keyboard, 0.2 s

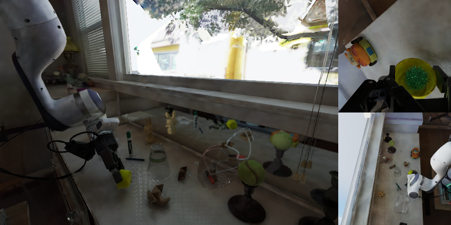R -160 353 443, 52 58 -63, 3 72 70, 57. Camera 396, -1 28 96, 100 2 0

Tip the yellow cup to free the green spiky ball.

> f6 i7 e8 l9 x41
